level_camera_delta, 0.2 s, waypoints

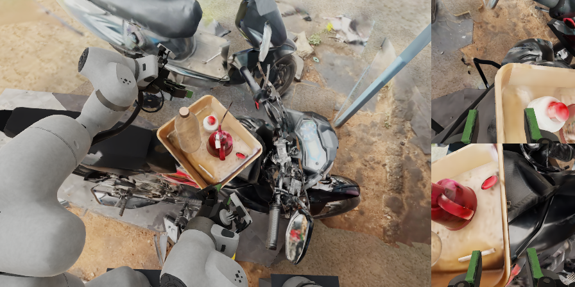R 3 815 186, 27 67 70, 56 48 -68, 45. L -120 797 541, 67 72 20, 60 -36 -71, 45. Camera 1910, -2 92 40, 100 2 0

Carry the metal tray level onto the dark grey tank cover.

done
